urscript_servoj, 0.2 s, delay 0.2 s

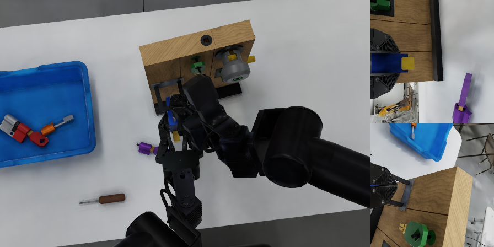R joints -43 -31 68 -100 -76 34 -38, 492 26 223, 58 38 -72, 48 -88 -7, 0. L joints -21 16 -70 -71 -135 12 -53, 483 36 114, 90 2 -43, -2 100 1, 28. Camera 233 38 1178, 22 -2 -98, -11 -99 0
servoj([-0.7544, -0.5496, 1.1876, -1.7463, -1.3270, 0.5877, -0.6619]) # right
rq_move(255) # right
servoj([-0.3629, 0.2820, -1.2248, -1.2366, -2.3589, 0.2091, -0.9178]) # left
rq_move(186) # left

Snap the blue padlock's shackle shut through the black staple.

servoj([-0.7394, -0.5895, 1.1795, -1.8094, -1.3479, 0.5930, -0.6884]) # right
servoj([-0.3479, 0.1991, -1.2224, -1.0890, -2.4136, 0.3122, -0.9239]) # left
rq_move(255) # left
